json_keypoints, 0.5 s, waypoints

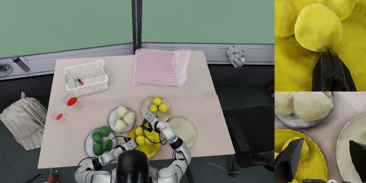R 320 -61 89, 43 59 -68, 79 -61 -3, 67. L 193 -11 14, 39 -71 -59, -88 -48 -1, 0. Camera 22 -19 1097, 44 1 -90, 0 -100 -1
{"right": {"points": [268.6, -131.9, 171.0, 286.0, -34.6, 90.3, 354.9, -87.6, 88.1]}, "left": {"points": [146.0, 73.6, 84.8, 184.4, -15.9, 14.0, 202.0, -6.2, 14.1]}}

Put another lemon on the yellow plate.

{"right": {"points": [318.0, -216.4, 167.5, 371.4, -158.6, 66.8, 424.7, -221.2, 97.4]}, "left": {"points": [143.0, 76.6, 78.7, 179.7, -10.2, 3.7, 197.2, -0.5, 3.7]}}
